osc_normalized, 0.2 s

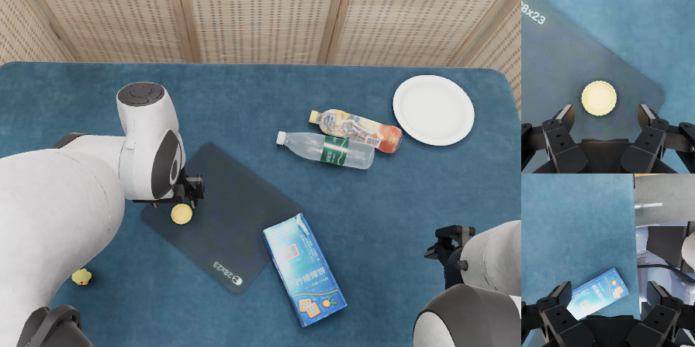R 323 -248 293, -3 1 -100, -100 -1 3, 85. L 464 211 48, -24 -2 -97, -12 99 1, 72. Camera 250 8 867, 35 3 -94, 13 -99 2

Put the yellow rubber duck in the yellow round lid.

[0.000, 0.000, 0.000, 0.000, 0.000, 0.000, -1.00, -0.115, 0.119, 0.075, 0.003, -0.038, 0.001, -0.70]
